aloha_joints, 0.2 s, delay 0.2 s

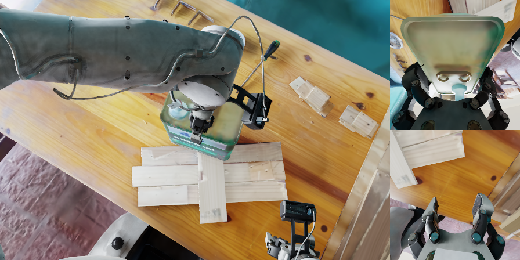R joints -31 -12 15 -138 -18 39 59, 297 -223 95, 32 14 -94, 39 -92 0, 85. L joints -36 -71 33 -87 -20 -23 -67, 434 88 222, 0 0 -100, -98 -20 0, 116. Camera 242 2 878, 22 13 -97, 50 -86 0
[-0.624, -1.240, 0.571, -1.510, -0.347, -0.403, -1.178, 0.97, -0.548, -0.209, 0.254, -2.413, -0.309, 0.681, 1.029, 0.70]

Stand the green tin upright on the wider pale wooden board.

[-0.654, -1.296, 0.529, -1.640, -0.397, -0.243, -1.164, 0.63, -0.548, -0.209, 0.254, -2.413, -0.309, 0.681, 1.029, 0.71]
